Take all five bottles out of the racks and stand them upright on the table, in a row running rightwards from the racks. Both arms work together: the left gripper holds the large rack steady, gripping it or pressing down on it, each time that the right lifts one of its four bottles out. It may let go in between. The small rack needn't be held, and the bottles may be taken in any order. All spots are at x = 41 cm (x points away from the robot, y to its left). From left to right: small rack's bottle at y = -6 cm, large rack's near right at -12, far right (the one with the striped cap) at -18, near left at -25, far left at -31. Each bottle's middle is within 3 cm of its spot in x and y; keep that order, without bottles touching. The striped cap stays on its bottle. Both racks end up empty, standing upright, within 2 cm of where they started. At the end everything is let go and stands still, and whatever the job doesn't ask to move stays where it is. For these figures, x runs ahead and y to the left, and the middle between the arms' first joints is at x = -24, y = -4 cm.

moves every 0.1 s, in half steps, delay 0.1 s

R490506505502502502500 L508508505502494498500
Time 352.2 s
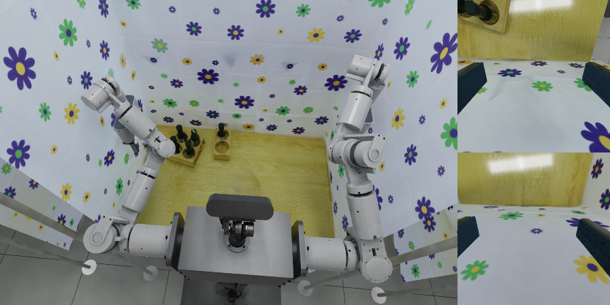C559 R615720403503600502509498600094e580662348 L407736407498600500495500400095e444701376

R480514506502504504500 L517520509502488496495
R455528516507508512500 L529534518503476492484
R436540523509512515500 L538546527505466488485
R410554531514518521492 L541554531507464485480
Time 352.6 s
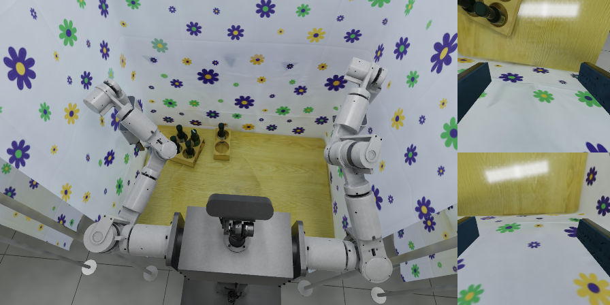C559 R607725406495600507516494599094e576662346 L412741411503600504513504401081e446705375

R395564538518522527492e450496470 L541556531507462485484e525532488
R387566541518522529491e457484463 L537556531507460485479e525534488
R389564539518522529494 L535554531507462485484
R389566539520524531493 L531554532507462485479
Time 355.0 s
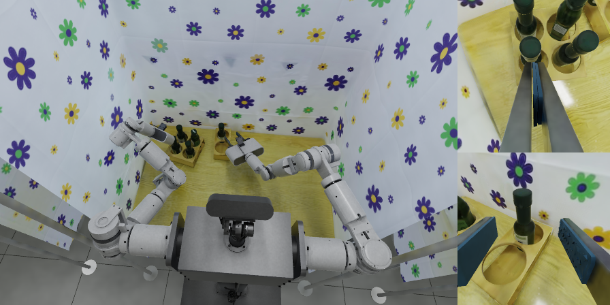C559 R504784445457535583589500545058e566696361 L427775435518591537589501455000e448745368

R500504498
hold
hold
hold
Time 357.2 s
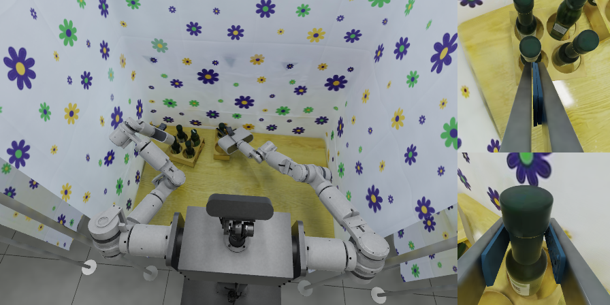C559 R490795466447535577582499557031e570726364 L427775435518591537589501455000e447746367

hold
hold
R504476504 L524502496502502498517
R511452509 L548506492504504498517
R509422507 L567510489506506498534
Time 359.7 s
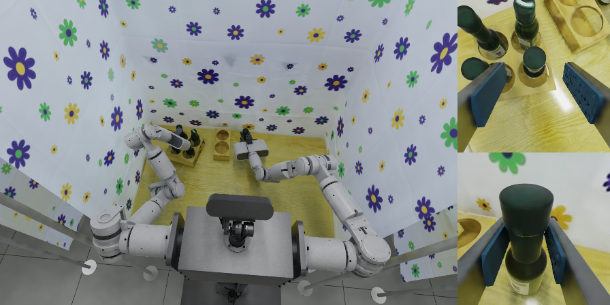C559 R522797459484535592599500517031e570713365 L447777432523588541586501449055e446759360

hold
R500502500 L507520510
R498506500 L511540517
R500504500500500500515 L512552521
R500502500500500500515e527516512 L514556523e475534486
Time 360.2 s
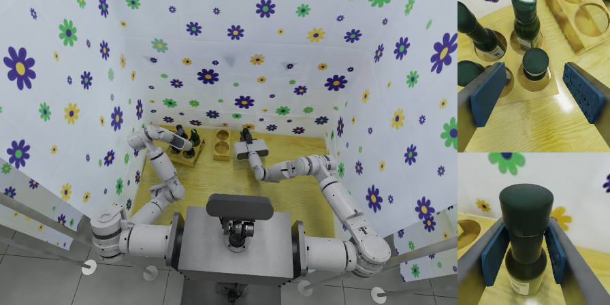C559 R522797459484535592599500517036e571714365 L448784435523589541586501449055e445762359

R500502500500500500509e531518514 L514548519e467534493
R504504502 L507538515
R506490477 L505520508500500500462
R508478453 L500504502500500500462
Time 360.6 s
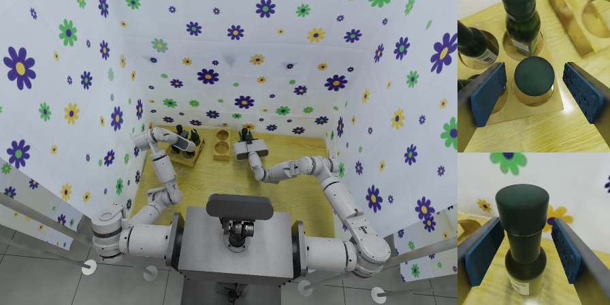C559 R523797456484536592599500517045e575715367 L451792438523589540586501449046e441767357

R506480467e529490512 L500500500500500500472e474510506
R501490486e533510513 L500500500500500500485e469512508
R503496492 L498502500500500500486
R499496490 L500500500500500500486
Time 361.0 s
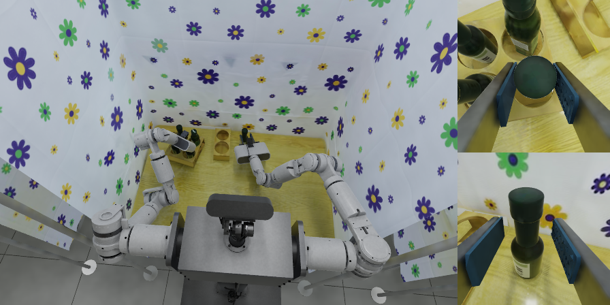C559 R523794452484535592599500517045e578713368 L451792438523589540586500449032e438769357

R499494490 L504498496504500506490
R499494490e527512510 L505496492507500512490e481520491
R499494492e531516510 L507496487511500517490e483528483
R503494492 L507496483516500521490
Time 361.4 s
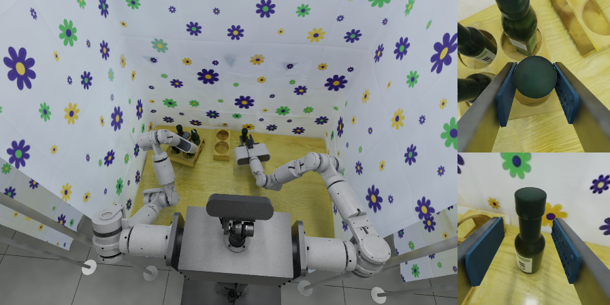C559 R523792450484534593599500517045e579713369 L451791437516588545586510449032e438771354

R501494492 L510502479518500525490
R499494492 L514504477520500529490
R499492492e525510506 L518508479520502529490
R499492490500498500500e529514508 L521510482520502527490e489534461
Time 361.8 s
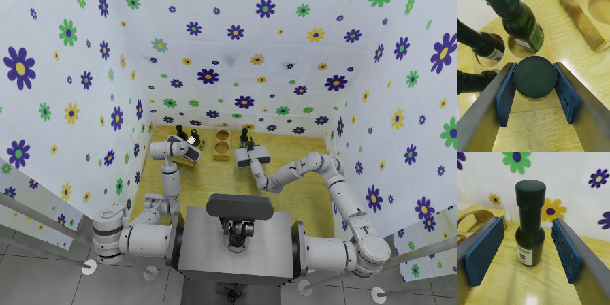C559 R523791447484535592598499517045e581714369 L454791432500582557581533452032e439777346

R501494492 L517514487518500525490e485532465
R501494492 L515516489516500525490
R501492492 L513514491514502519490
R501492492 L511512491511502515490
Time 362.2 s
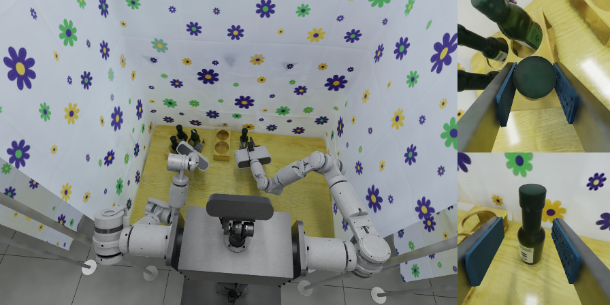C559 R523792445483535592598499518045e584715370 L457793430487573567574552458032e439782339

R499492492e520514504 L506510494505500508517
R499492492e525516506 L504508496500500502517
R499492486500498502500 L502506498500502500511
R492488479500494502500 L502506498
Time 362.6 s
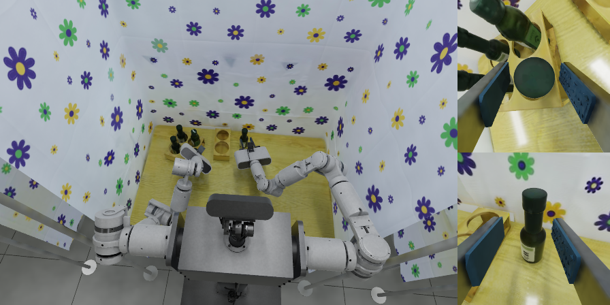C559 R522790442482535592598500519045e586715370 L457793430484571569573556460048e439783337

R472486476502488502500 L512486493
R456486477502484502500 L519466486
R438486471502478502500 L505448490493494487500
R427484466504474502500 L488442495484486475500
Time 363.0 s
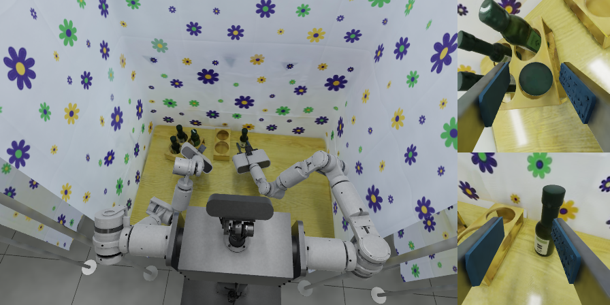C559 R514789436472534589595500530045e586715370 L459786428486573567575552459048e441780341

R413484463504468502505e502508500 L448462508479482467483
R403486461504464504505e504508502 L417484518479482464483
R388484457504460504506 L397498522477480464476
R380482453504456504500 L393500522477478464482
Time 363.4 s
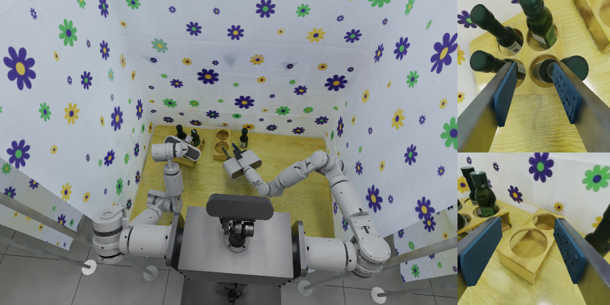C559 R494786428449532580584500554051e585714370 L443781431497585553590525465026e440772353

R384480453504458504500 L395512522481482467482
R394482458506462502500 L398520524486486473488
R424486472504472502500 L423522516491490483488
R452490482502482502500 L445516512493494488492
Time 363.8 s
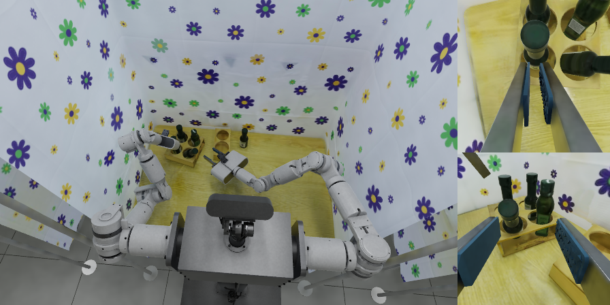C559 R472784418428529563566499575052e582714369 L423785435509590543597503474000e430768362

R479490494502492502500e510516503 L474508506498498494500
R496492502e512514503 L490502503e500498500
R500494504
R500494504
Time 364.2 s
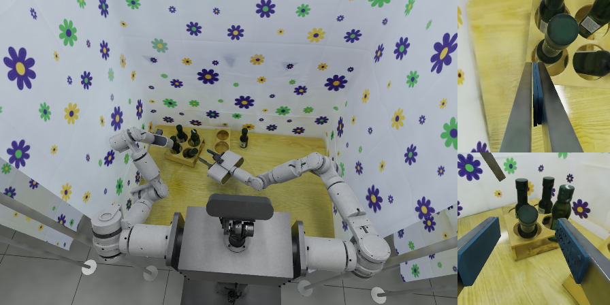C559 R470783417426529561563499577052e582716369 L420786436511590542597500474000e427767363

R500494506
R500492506
R500496502
hold
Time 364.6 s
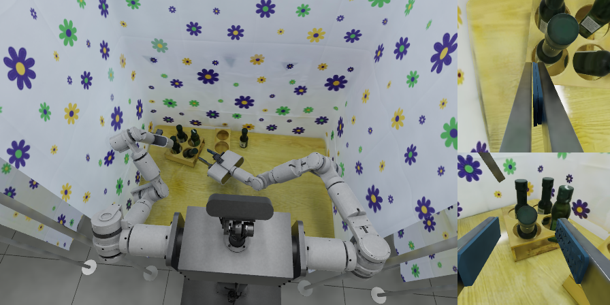C559 R470783417426528561563499577052e581717369 L420786436511590542597500474000e427767363

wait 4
R479512514500496500500 L502520502498500500500
R460526529500494500500 L502540504496502502500
R448536534500492500500 L504562506496504502500
R441538537500490500500 L507576508496506500500
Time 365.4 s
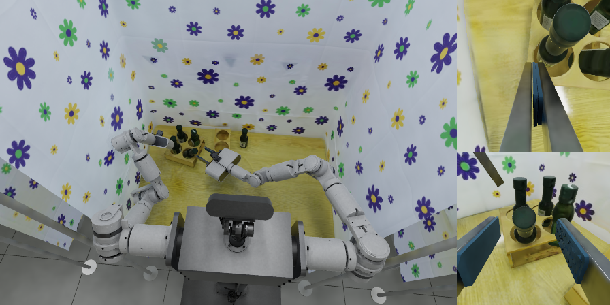C559 R464787424424528559561499579052e578723368 L420793437510591541596501474000e427770360

R450530530500494500500 L506564504496506500500
R460520523 L502544502
R477508510500500500464 L500532502
R492502501500500500464 L500528500
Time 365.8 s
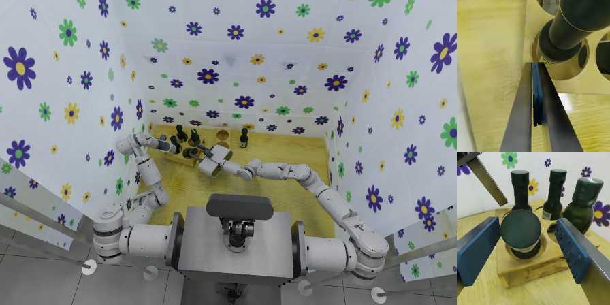C559 R455791429422528557559499581043e572731365 L421804438511591539596501471000e427774356

R500500500500500500474e510512501 L502514500
R500500500500500500486e510512501 L500504500
R500502500498500500486
R500500500500500500486
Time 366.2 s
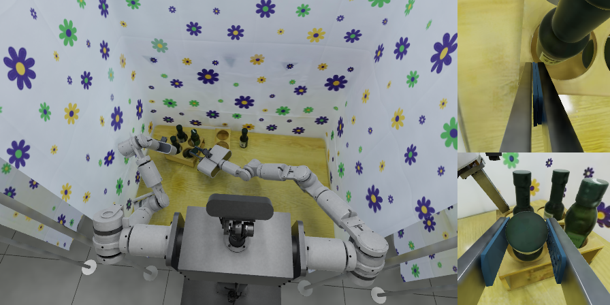C559 R455791429422528557559500581032e572732364 L421806437511592539596501471000e427775355

hold
hold
hold
hold
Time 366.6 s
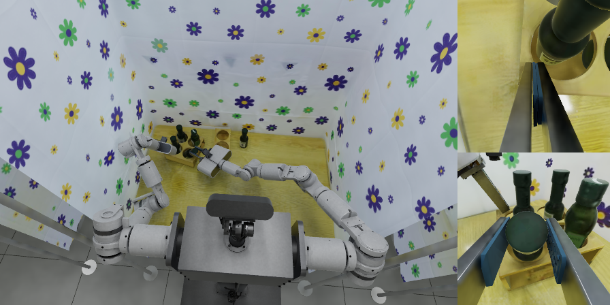C559 R455791429422528557559499581032e572732364 L421806437511592539596501471000e427775355

L500502500
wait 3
L502506500
L502508500
L500506500
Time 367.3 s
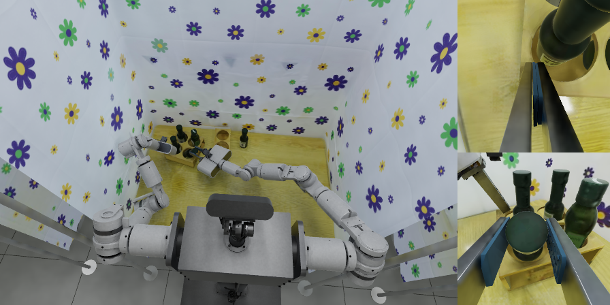C559 R455791429422528557559499581032e572732364 L421807438511591539596501471000e427775355

hold
hold
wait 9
R502480498496500494490 L498502496
R502462498491500489490 L498504494
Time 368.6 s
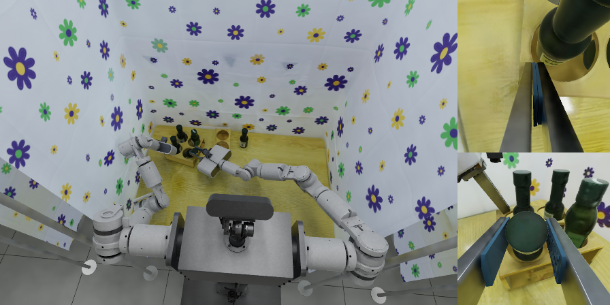C559 R456791428423530556559500581032e572728365 L421807438511591539596501471000e427775354

R506442500489500485490 L500504496
R510432495487500483490
R519414488487500483490
R529402484489500483490
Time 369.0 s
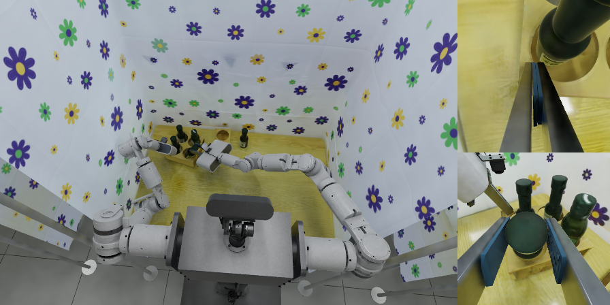C559 R458778426427545552558500581032e571706364 L421807438512591540596501471000e427776354

R572434494491522489490
R609468506495544492490
R623492514500552494490
R624500516500554496490
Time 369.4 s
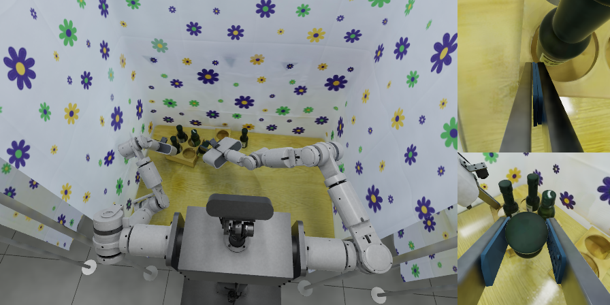C559 R476767426445551566576500565032e566680356 L421807438512591540596501471000e427776354

R624510516492556499490
R624514518490556497490
R622516521486554497490e508492501
R620524521482552497490e510496503 Le490502501
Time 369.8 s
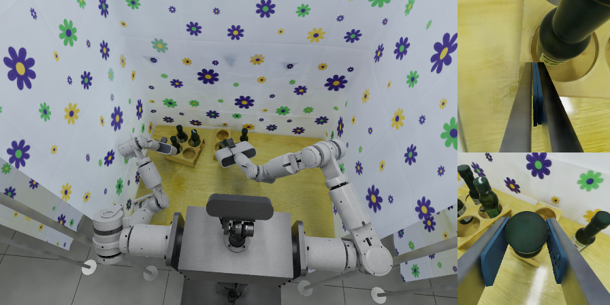C559 R502772429476559577596501529032e566675353 L421807438512591540596501471000e427775354

R616532525476550498490 L500476498e491492513
R612536527470548500490 L498450496
R608540544470544500490e547536542 L498424498
R603544560472540500490e559562560 L498408498502498500500
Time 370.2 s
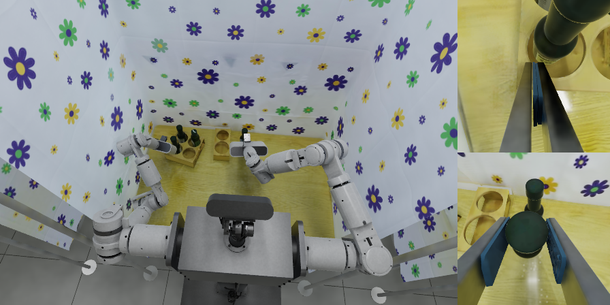C559 R525778437502572569600501496032e570678357 L422799436512592538595500470000e426771359

R581544584480524502490 L508402501504498500514
R552536606492508501490 L516404503502502498507
R528542574 L562432523504514498521e541446531
R513550535e512566521 L604460542506522498517e559454513
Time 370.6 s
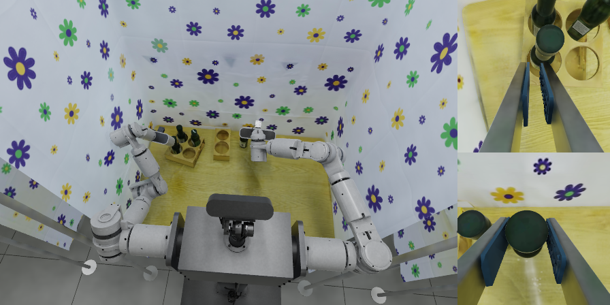C559 R539786456510578562599500485032e577691365 L426780439513590540595500468015e429762366

R501536512e513546515 L622478543506526498532
R500522504 L616482545506526498521
R500510500 L587488533504518498521
L558490522502512500510
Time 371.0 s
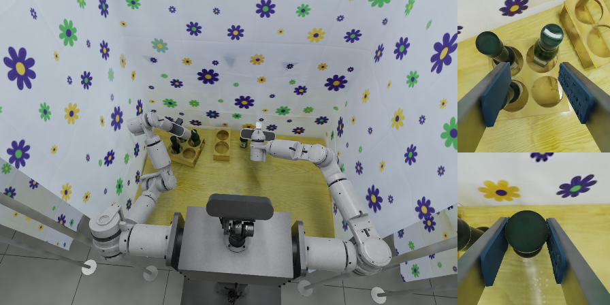C559 R539792456509579561599500485032e578699367 L450777447523589540587500451052e437755368

L527496510502506500500
L506498504e494502502
hold
hold
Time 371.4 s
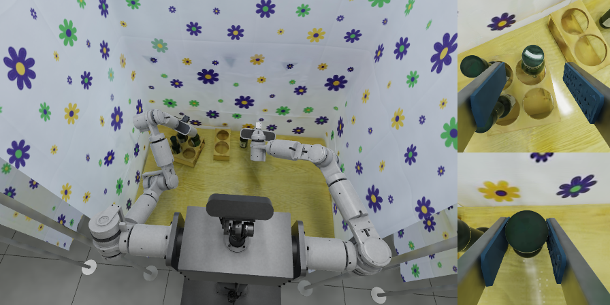C559 R539792456509579561599500485032e578699367 L453776448523588540586500449055e439754368

hold
hold
R500504500 L505520510
R500506500 L512540519
R500504500500500500514 L514552523
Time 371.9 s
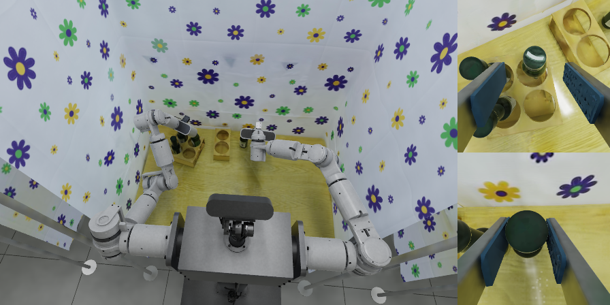C559 R539792457509578561599500485032e578699368 L454780450523589540586501449055e438755368

R500502500500500500514 L516554525
R500500500500500500509e512508505 L514546521
Re515508507 L509538517e484512499
R499476488 L505520510500500500462e482508503
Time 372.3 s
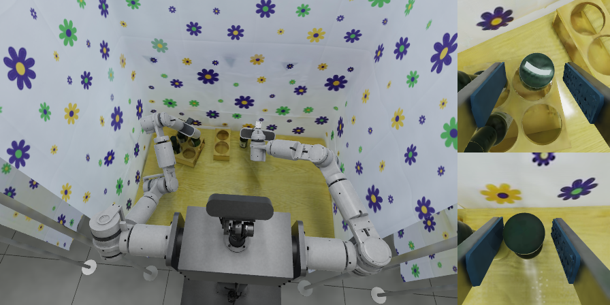C559 R538792457509578562599500485045e579698368 L457789455524588540586500449055e438757366

R496454476 L500506502500500500462
R495456482500498502500 L500500500500500500472
R493472490 L498500500500500500485
R493480492502498500500 L500500500500500500488
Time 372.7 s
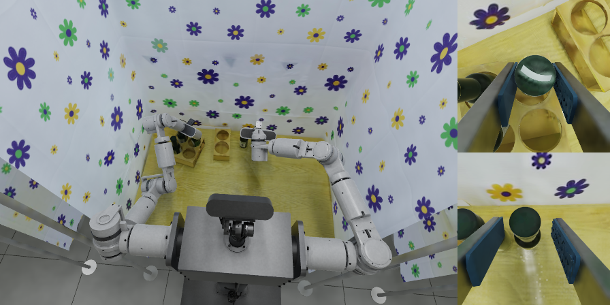C559 R538786453508579561599501486045e581693367 L457791455524589540586500449031e437759366

R491482491502496500500e518498505 L500500500500500500488
R491480491e523498506 L502498496504500506488
R491480493502498502500 L504496494507500512490
R491480491 L509496489511500517490e508522479
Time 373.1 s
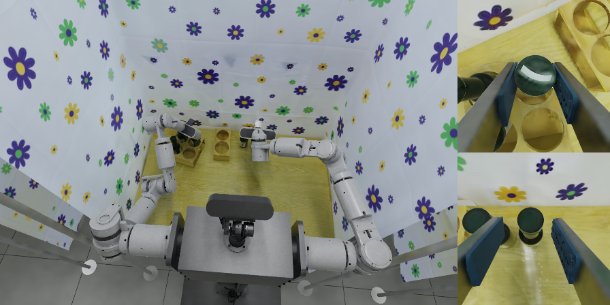C559 R536783450507579561599501488045e583691367 L457791454520589542586505449031e437760364

R491478491504498502500 L511494485516500521490e510532473
R489478493 L511500481518502525490
R489476493502496502500 L511504481520500529490
R487482493502494502500e516498505 L515508483520500529490
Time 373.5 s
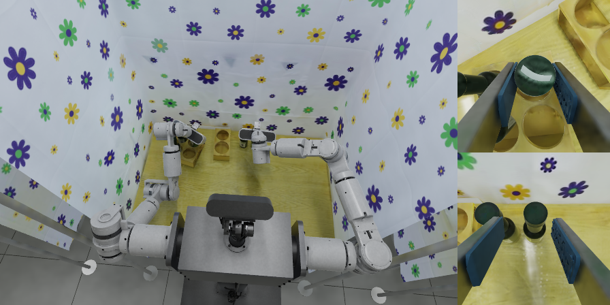C559 R535779448506578563599502489045e584689367 L459790451504584554583527452031e440766358

R486486495504494502500e516504505 L519510484520502529490
R482490495506494502500 L517510489520500527490
R478494496506492504500 L515512489518500523490
R476496498506492504500 L511510491514500519490
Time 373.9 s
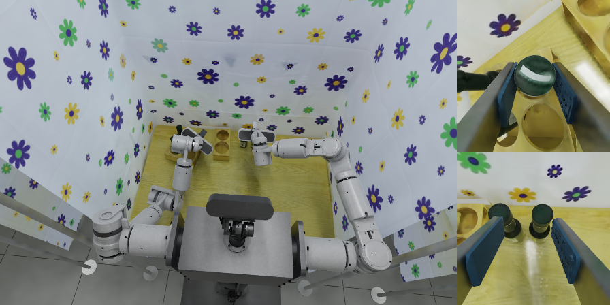C559 R531777446501576565600504494045e586688367 L463792448489575565576549457031e444773349

R478496498506492504500 L506510494511500515490
R476496496506492504500 L504504498507502508519
R476494496508490503500 L502502500500500502519
R467494494510488503500e515520509 L500500500500500500512
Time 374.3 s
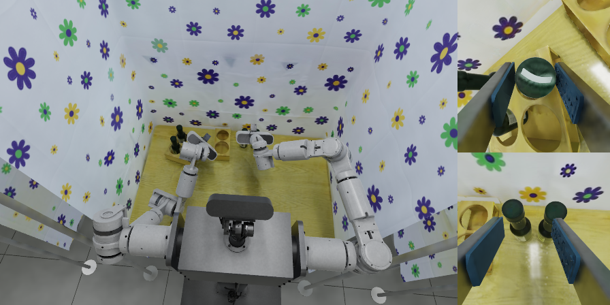C559 R527778445496573568600506500045e587688367 L464793448484571569572556459048e444776346

R460496495510486505500e515524511
R449500492513482507506 L508478493
R443498490517478507506 L517456489
R433498487519474509505 L499444484491492487494
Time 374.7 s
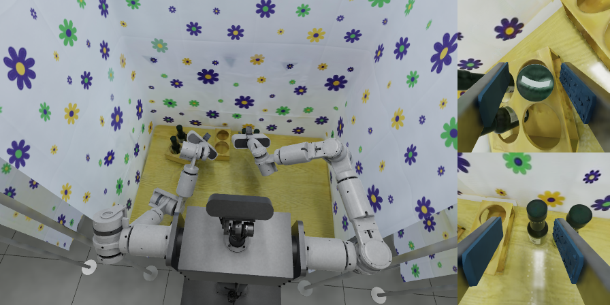C559 R518778444485566574599508513050e588693369 L465789446484571569573555459049e445773348

R425500484521470510500 L475440482484486473494
R414500483523466512500 L430460481479480465482
R406500481525464512500 L396488478477478462484
R396502478529460514506 L378500477477478462478
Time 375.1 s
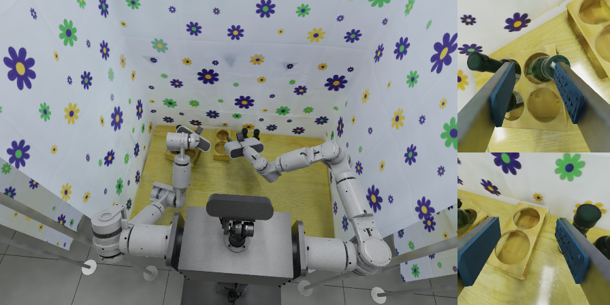C559 R501780440463553577592511537052e589703370 L452781442494583556588531464032e444767355

R388502475531456516506 L380502475479480464484
R396502474527460514505 L384512477482484471484
R404502475525464514500 L390524480484486475489
R432496483519476511500 L417522484491490483488
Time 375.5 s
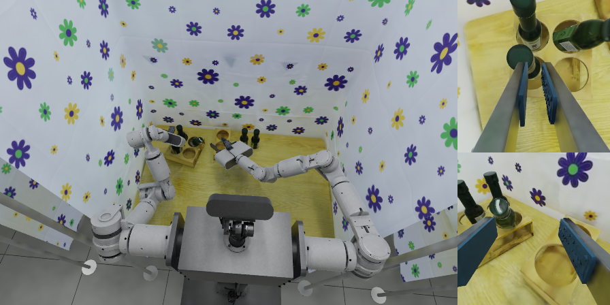C559 R480782435437534570576508564060e590718371 L428784437508590544596505473008e432766362

R459496489513484507500 L441518489495494490493
R480490498506494506500 L471510494
R494488502 L492504499
R498488502
